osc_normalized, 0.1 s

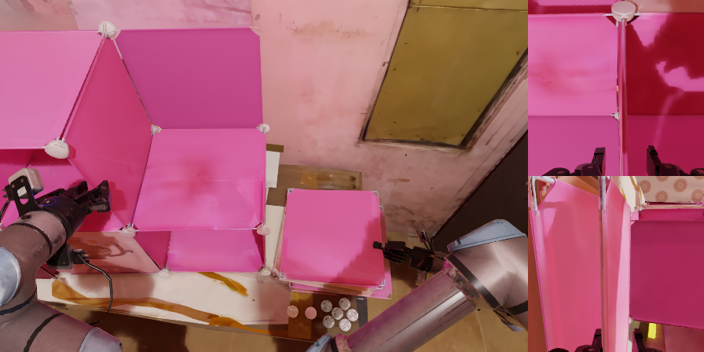R 536 -380 84, 28 93 -23, 6 22 97, 26. L 398 368 584, 81 10 -57, -12 99 0, 40. Camera 85 -34 1187, 53 6 -84, 11 -99 0

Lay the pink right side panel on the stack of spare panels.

[-0.010, -0.034, -0.009, -0.049, 0.014, 0.002, 0.40, -0.015, -0.001, 0.010, 0.000, 0.000, 0.000, 0.08]
